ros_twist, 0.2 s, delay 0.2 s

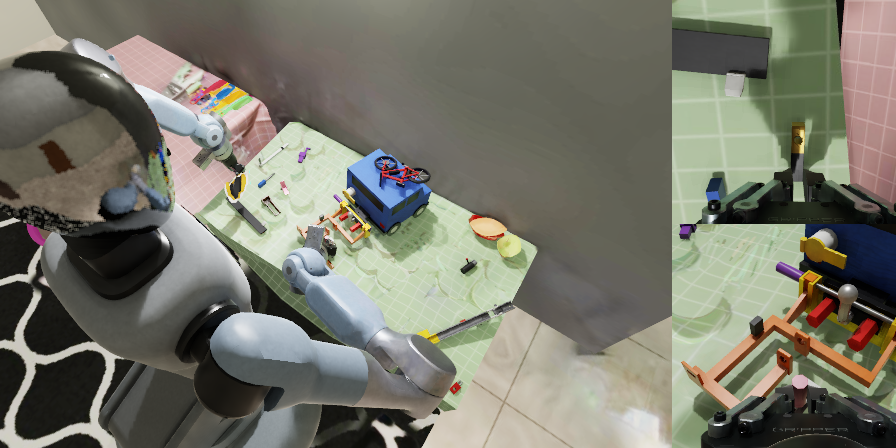R 431 40 78, 61 34 -72, 47 -88 -1, 12. L 451 464 13, 27 0 -96, -1 100 0, 10. Camera -15 -393 1122, 41 36 -84, 67 -75 0

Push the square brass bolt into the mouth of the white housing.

right_twist: {linear: {x: 0.001, y: 0.002, z: 0.068}, angular: {x: 0.01, y: 0.00, z: 0.01}}
right_gripper: {position: 0.000}
left_twist: {linear: {x: -0.006, y: -0.035, z: 0.114}, angular: {x: 0.01, y: -0.01, z: 0.01}}
left_gripper: {position: 0.000}
